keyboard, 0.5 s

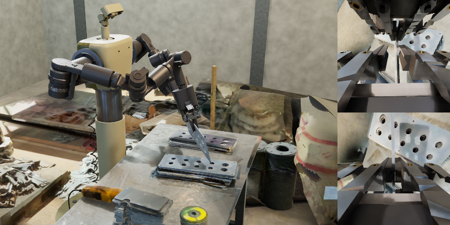R 124 691 1681, 30 95 -9, -94 27 -22, 4. L 112 660 1732, 34 81 -47, -94 28 -21, 22. Camera 900, 0 34 94, 100 0 0

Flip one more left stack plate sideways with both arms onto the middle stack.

R> x4 L> d21 r54 w25 z18
